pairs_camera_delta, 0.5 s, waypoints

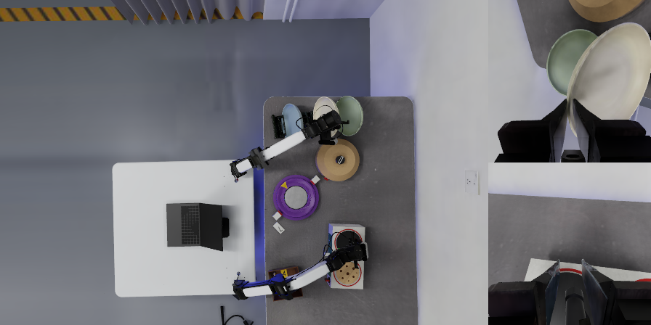R 556 392 1837, 74 -8 67, 10 99 0, 26. L 411 -189 1735, 60 -23 77, -79 -7 60, 7. Camera 2005, -1 0 -100

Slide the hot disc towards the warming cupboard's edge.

R: position x=+8 y=-8 z=+10 rotation rx=-0.6 ry=-0.5 rz=-0.1 grip=-1 | L: position x=-1 y=+0 z=+0 rotation rx=+0.2 ry=+0.0 rz=+0.1 grip=-7
